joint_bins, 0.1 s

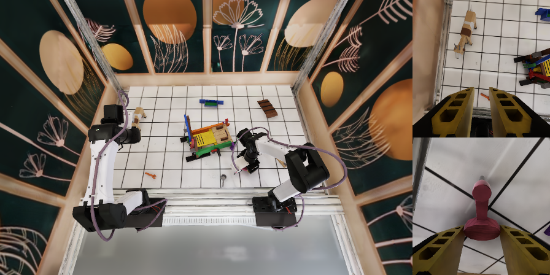R joints 29 87 44 -48 -5 -96, 192 -192 20, -5 6 -100, 83 55 -1, 51. L joints 5 63 70 -69 0 0, 248 327 237, 48 4 -88, 8 -100 0, 20. Camera -182 3 951, 51 1 -86, -1 -100 -1

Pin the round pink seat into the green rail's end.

128 126 130 122 128 128 29 128 128 128 128 128 128 56
